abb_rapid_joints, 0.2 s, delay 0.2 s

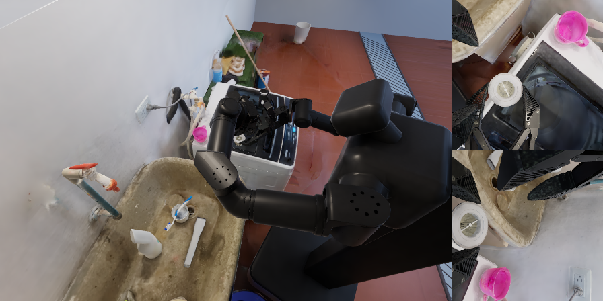R joints 1 -31 9 -122 -20 33 33, 475 -78 220, 57 75 -34, 80 -60 1, 62. L joints -86 21 -80 -87 152 56 76, 448 -39 270, 22 -18 -96, -54 -84 3, 80. Camera 145 520 1018, 33 -51 -79, -83 -55 0
T_ROB_R: MoveAbsJ [1.3,-30.8,9.3,-121.9,-19.9,33.2,33.4], vmax, fine, tool0;
T_ROB_R: g_MoveTo 62.2;
T_ROB_L: MoveAbsJ [-86.2,21.1,-80.3,-87.0,151.8,56.3,75.5], vmax, fine, tool0;
T_ROB_L: g_MoveTo 80.2;

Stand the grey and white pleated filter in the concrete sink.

T_ROB_R: MoveAbsJ [1.2,-30.8,9.2,-122.0,-19.8,33.2,33.4], vmax, fine, tool0;
T_ROB_R: g_MoveTo 21.1;
T_ROB_L: MoveAbsJ [-90.4,10.5,-85.6,-76.0,154.9,52.5,75.5], vmax, fine, tool0;
T_ROB_L: g_MoveTo 83.0;
